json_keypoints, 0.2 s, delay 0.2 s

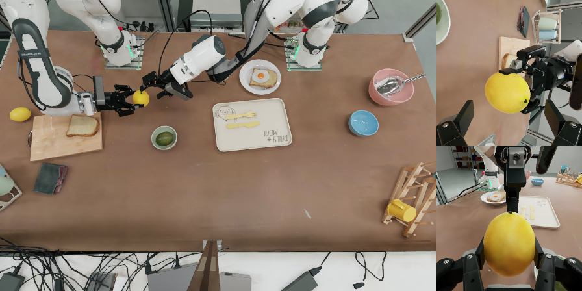R 393 -307 217, -25 93 -27, 97 26 0, 62. L 388 -264 251, 22 -82 -53, 14 -51 85, 88. Camera 884 8 1035, -33 1 -95, 0 100 1
{"right": {"points": [422.4, -418.5, 249.2, 353.2, -317.5, 216.4, 432.3, -296.3, 216.8]}, "left": {"points": [362.0, -165.5, 313.9, 395.4, -291.7, 296.8, 380.7, -236.7, 204.8]}}

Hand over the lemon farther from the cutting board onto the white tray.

{"right": {"points": [425.8, -415.7, 244.4, 377.2, -308.4, 213.4, 418.0, -298.3, 213.1]}, "left": {"points": [365.5, -172.0, 299.9, 398.2, -298.2, 281.9, 383.4, -242.6, 190.3]}}
